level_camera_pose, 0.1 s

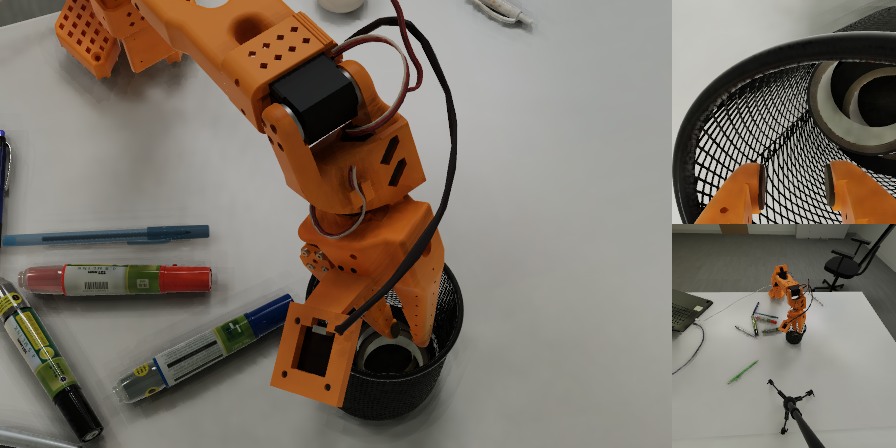R 34 488 186, 31 86 -40, -80 46 39, 16. Camera 581, 0 89 46, 100 0 0
R509622297531586460420546539016

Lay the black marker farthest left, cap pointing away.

R504613299533584457416547527023
